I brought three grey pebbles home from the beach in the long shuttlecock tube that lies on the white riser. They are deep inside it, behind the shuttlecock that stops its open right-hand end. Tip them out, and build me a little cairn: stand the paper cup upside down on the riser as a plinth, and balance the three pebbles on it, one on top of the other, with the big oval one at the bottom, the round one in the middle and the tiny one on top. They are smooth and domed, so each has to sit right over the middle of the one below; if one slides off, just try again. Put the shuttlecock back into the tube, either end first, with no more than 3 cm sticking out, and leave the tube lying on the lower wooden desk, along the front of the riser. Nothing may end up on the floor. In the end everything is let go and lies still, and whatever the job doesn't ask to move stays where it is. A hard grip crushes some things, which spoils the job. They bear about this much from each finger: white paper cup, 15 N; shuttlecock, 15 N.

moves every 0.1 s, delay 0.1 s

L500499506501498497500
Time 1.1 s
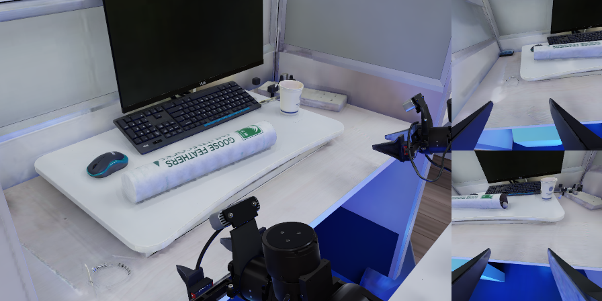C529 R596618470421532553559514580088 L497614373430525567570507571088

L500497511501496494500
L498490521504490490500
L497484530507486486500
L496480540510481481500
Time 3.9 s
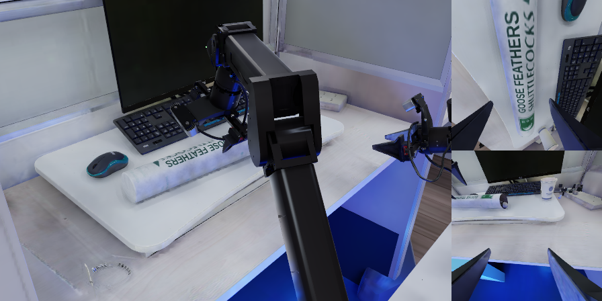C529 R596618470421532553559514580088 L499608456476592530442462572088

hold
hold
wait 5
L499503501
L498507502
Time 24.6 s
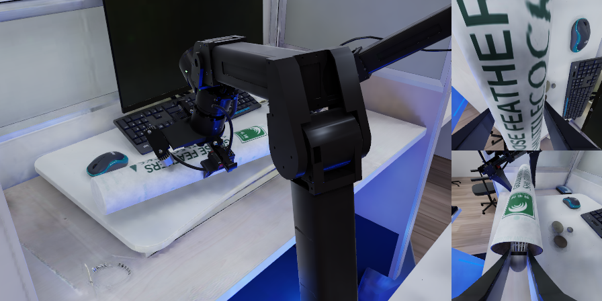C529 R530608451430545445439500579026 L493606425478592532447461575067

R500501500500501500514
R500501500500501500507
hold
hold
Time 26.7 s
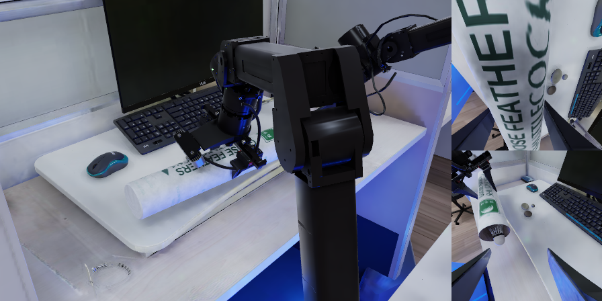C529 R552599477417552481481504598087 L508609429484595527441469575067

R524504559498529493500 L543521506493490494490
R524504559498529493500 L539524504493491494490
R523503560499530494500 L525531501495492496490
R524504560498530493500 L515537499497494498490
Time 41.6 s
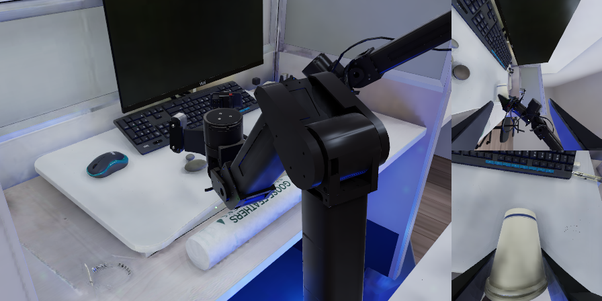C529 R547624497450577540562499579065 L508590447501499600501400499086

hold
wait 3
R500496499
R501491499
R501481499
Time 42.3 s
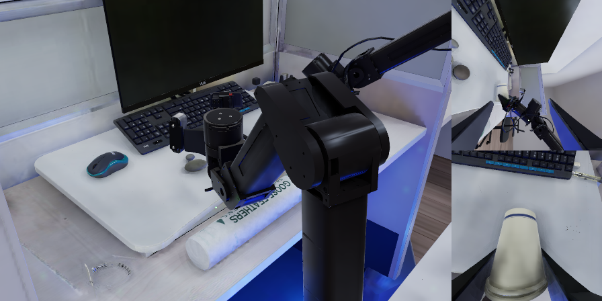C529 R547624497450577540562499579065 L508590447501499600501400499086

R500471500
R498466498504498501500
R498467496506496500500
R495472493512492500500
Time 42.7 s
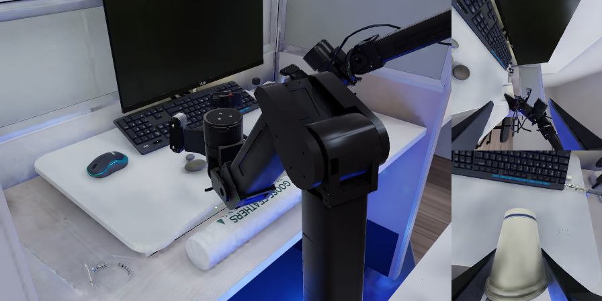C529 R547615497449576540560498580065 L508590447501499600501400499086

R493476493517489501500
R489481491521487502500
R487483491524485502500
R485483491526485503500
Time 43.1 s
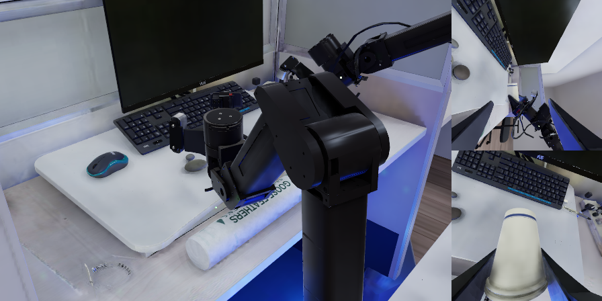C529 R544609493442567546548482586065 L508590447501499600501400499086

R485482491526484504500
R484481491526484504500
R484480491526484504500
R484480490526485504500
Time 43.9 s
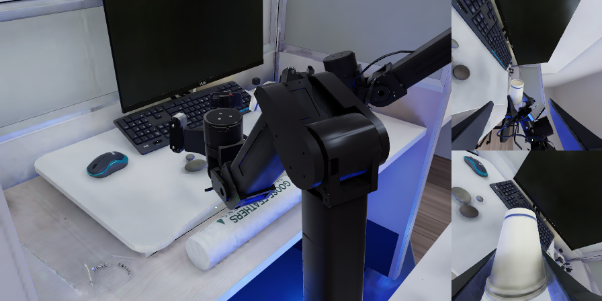C529 R534601485418532547515433573065 L508590447501499600501400499086

R484483486526483504500
R485483486525483504500
R485483486525484504500
R486484485525484504500
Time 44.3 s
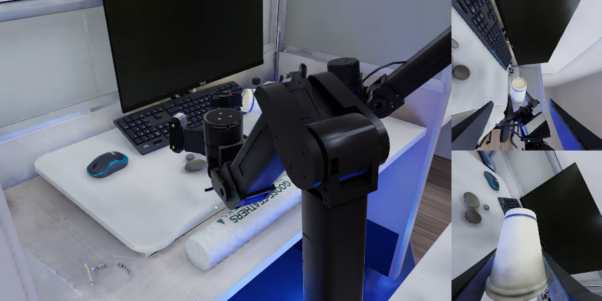C529 R528597480408516535504414551065 L508590447501499600501400499086

R487485486526484503500
R487485486526484503500
R486484486525484504500
R488485487522485504500
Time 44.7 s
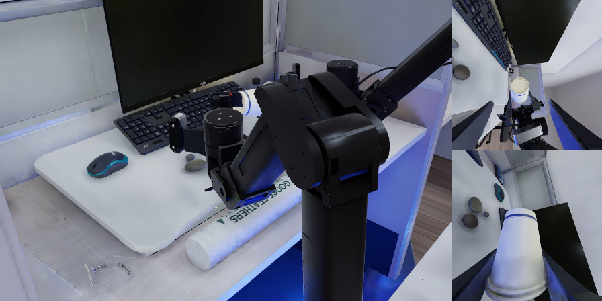C529 R523594475402506518499403524065 L508590447501499600501400499086

R490487489520487503500
R493489492515491502500
R495491494510494502500
R497494497505497502500
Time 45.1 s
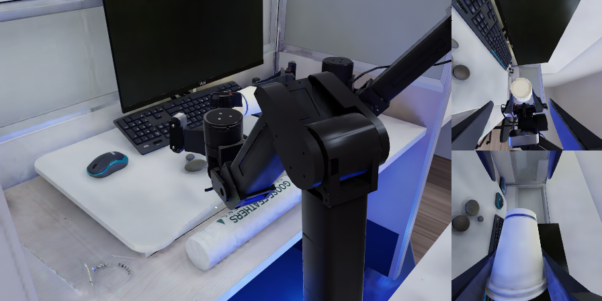C529 R520591471400501503499400503065 L508590447501499600501400499086

R499496499502499501500
R499496500
R499496500
R500495500
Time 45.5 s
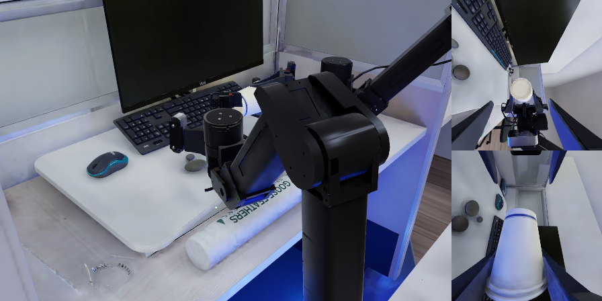C529 R519591470400500501500400500065 L508590447501499600501400499086

R500496501
R500497501
R500497500
R500497500
R500498500
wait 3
L500500504500500500495
L500500508500500500495
L501500516500500500495
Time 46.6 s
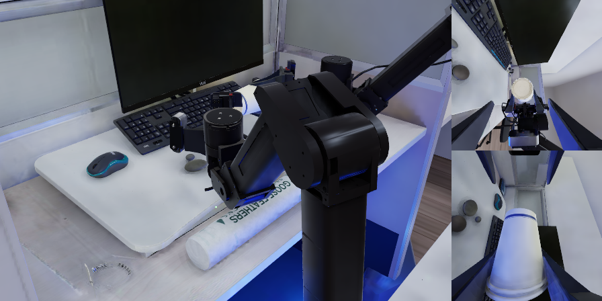C529 R519590470400500502500400500065 L508590448502498600501400498084

L501501522500500500495
L503502525500500500495
L505503525499500500495
L503502515499499500495
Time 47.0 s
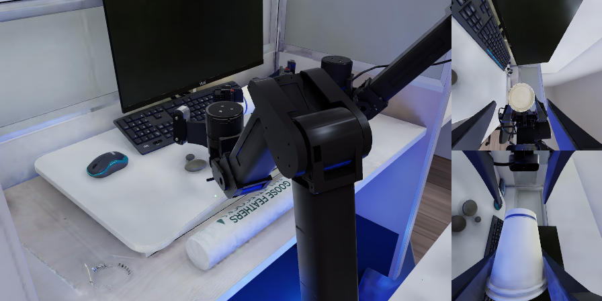C529 R519590470400500502500400500065 L509590456503498600501400498077

L504502512
L506501512
L507501512
L505501510
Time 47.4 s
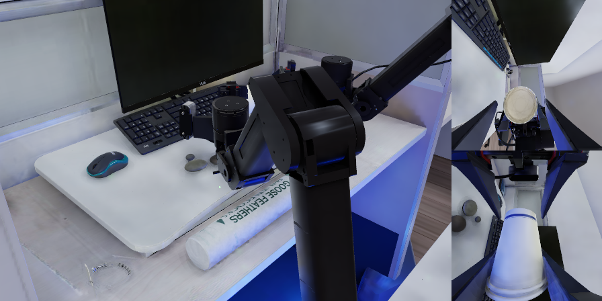C529 R519590470400500502500400500065 L511590461502498600501400498074

L504502509
L504502508
L504501507
L502501506
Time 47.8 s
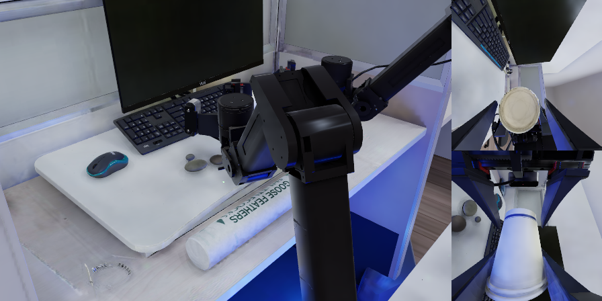C529 R519590470400500502500400500065 L513590464502498600501400498074

L502501506
L503502506
L502501504
L500501502
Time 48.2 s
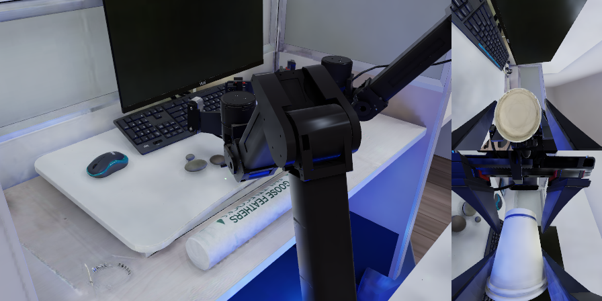C529 R519590470400500502500400500065 L514590466502498600501400498074

L499501501500500500495
L499501501500500500495
L499501500500500500495
L499499500500500500495
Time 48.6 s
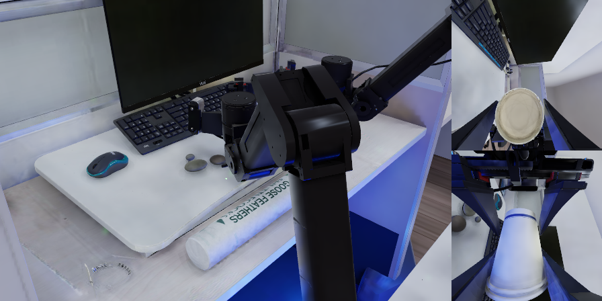C529 R519590470400500502500400500065 L515590467502499600501400499069

L499500500500500500495
L499500500500500500495
L500500500500500500495
L500500500500500500495
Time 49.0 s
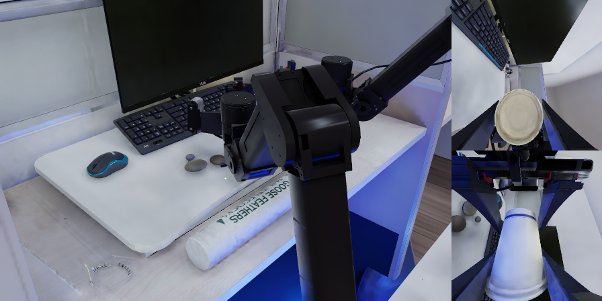C529 R519590470400500502500400500065 L514590467502498600501400498063

L500500500500500500495
L500500500500500500495
L500500500500500500495
L501501500500500500495
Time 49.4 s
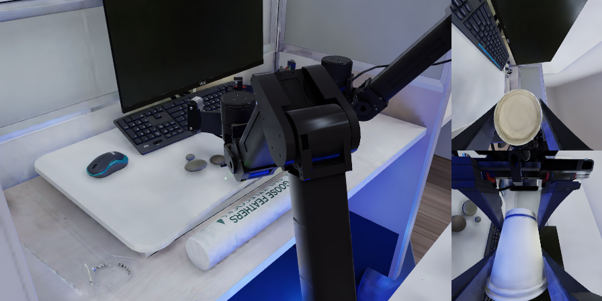C529 R519590470400500502500400500065 L514590467502498600501400498057

L500501500500500500495
L500501500500500500495
L501501500500500500508
hold
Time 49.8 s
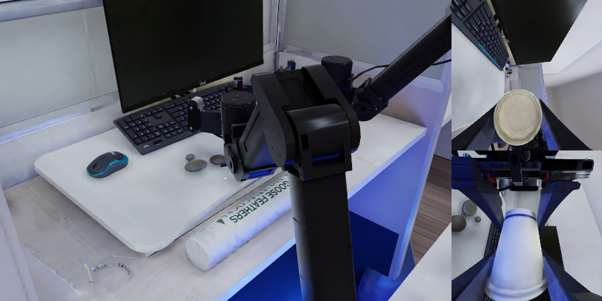C529 R519590470400500502500400500065 L514590467502498600501400498056

hold
hold
R500500500500500500523
R500500500500500500523
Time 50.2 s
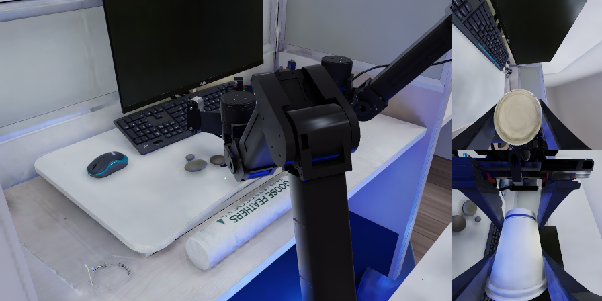C529 R519590470400500502500400500070 L514590467502498600501400498056

R500500500500500500513
hold
hold
hold
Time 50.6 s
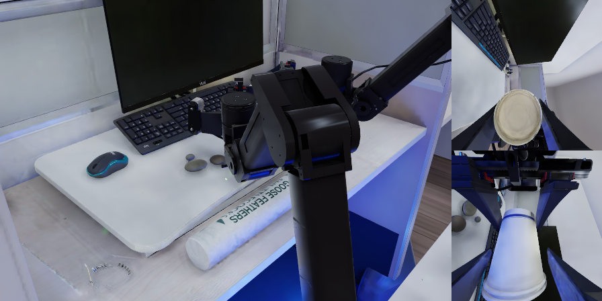C529 R519590470400499501501400500087 L514591467502498600501400498056

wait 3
R502500501
R505500502
R515501505
R523502507
R531503509499499500500 L500500501499501502500
R534503510497499500500 L501502502498502505500
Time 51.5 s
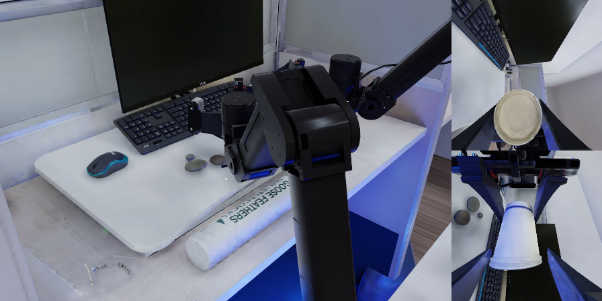C529 R526590473400499502501400500087 L514590467502498600501400498056

R533506509489500498500 L503505504495505512500
R531508507481500497500 L504509506492507519500
R529512506473500496500 L506512508490509524500
R527516505467500495500 L507514509489510526500
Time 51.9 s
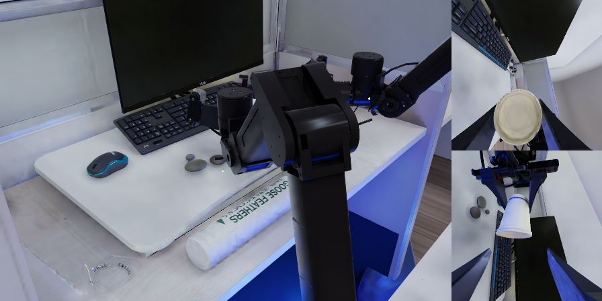C529 R538590477400500503500401515087 L515591469508505600518402503056

R526516505464500495500 L507516508488510527500
R526516505463500495500 L507518508488510527500
R527516505463500495500 L507518507488510527500
R527517504463500495500 L509517507488511527500
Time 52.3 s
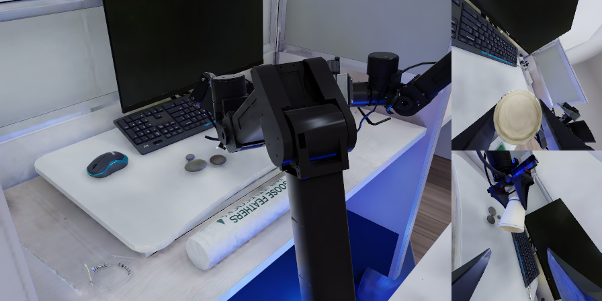C529 R549594480400506503496416554087 L517595472515522596550414511056

R527517504463500495500 L508517507488511527500
R527517504463500495500 L507517507488510527500
R527517503463500495500 L506518506487509528500
R527517503463499495500 L506517506487510528500
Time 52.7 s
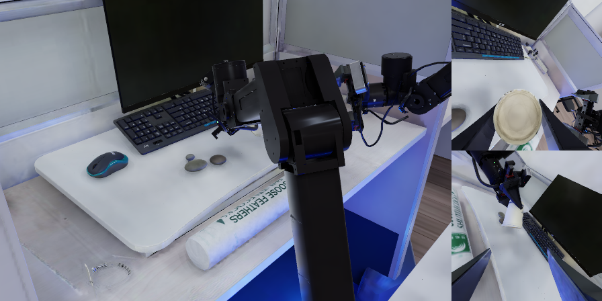C529 R560598482401512500494447585087 L520599476517540590577438513056

R526516502465499495500 L506517506488510527500
R525515502466499495500 L505518505488510527500
R518512500473499496500 L505517505488510527500
R512510498480499497500 L504516504487510527500
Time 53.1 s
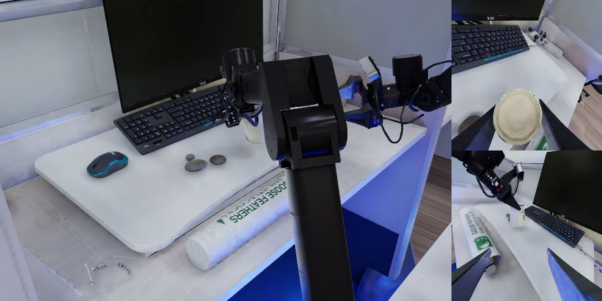C529 R569602485401516496493485599087 L522603480511556582595469508056

R506507498489499498500 L503517503489508523500
R503506498494500498500 L503519502490507520500
R501505498497500499500 L501519500493504512500
R501504498 L500519499496502507500
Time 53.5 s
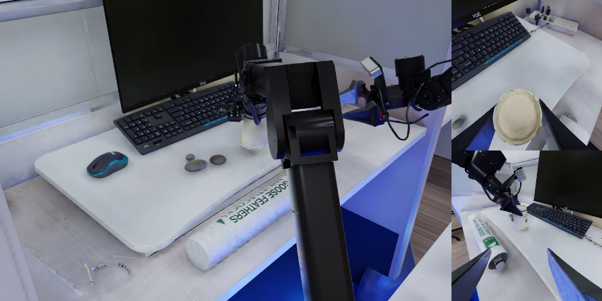C529 R571603485402517493493497600087 L524608482502568574600497500056

R500504499 L499515499498501503500
R500504499 L499513500
R500503499 L500508500
R500502499 L500506499
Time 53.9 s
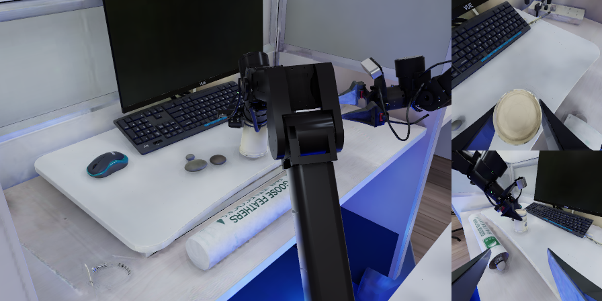C529 R572603484402517493493498600087 L524613482500569572600501498056

L500504499
L500503499
hold
hold
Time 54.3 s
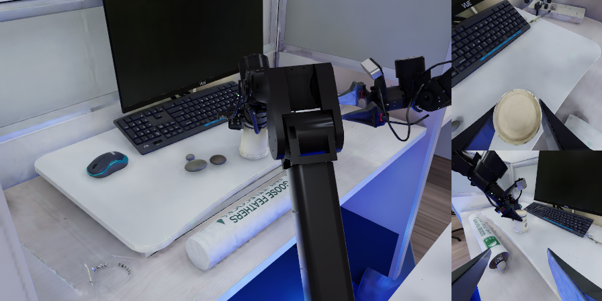C529 R572603484402517493493498600087 L524614482500569572600501498056

hold
L500501499499500499522
L500501499499500499522
L500501499500500499513
hold
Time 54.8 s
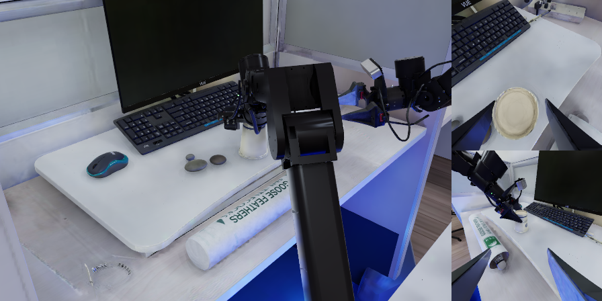C529 R572604484402517493493499600087 L524614482500569572600501498076

hold
hold
hold
hold
hold
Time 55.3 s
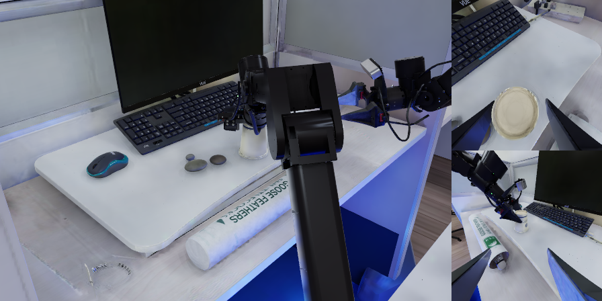C529 R572604484402517493493499600087 L524614481501569572600501498077

L500498498
L500496497
L500492490
L500488484
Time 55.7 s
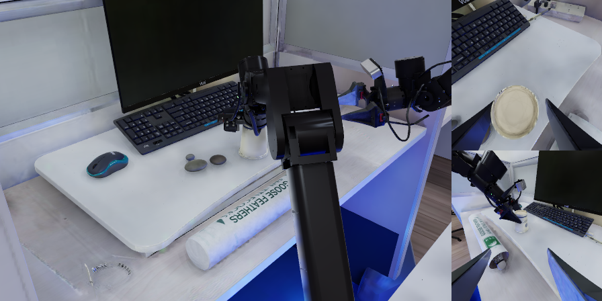C529 R572604484402517493493499600087 L524614480501570572600501498077

L497488476500501500500
L494489472500502501500
L483496471501508501495
L474502473501515501495
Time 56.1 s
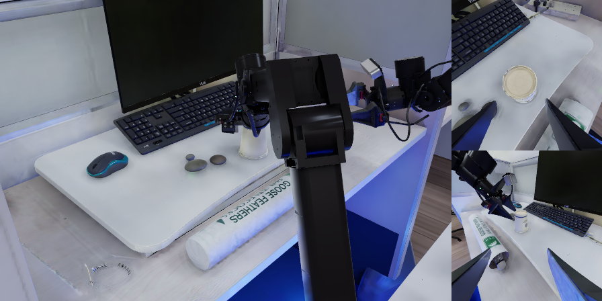C529 R572604484402517493493499600087 L522611471503570571600500496076

L461510477501523501495
L453514480501528502495
L452517481501532502495
L452520480500534502495
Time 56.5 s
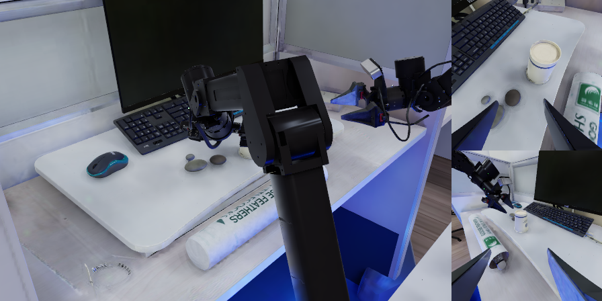C529 R572604484402517493493499600087 L505614463520568570596501471070

L459517480500533501495
L464514479500530500495
L478510483499523499495
L489508485498517498495
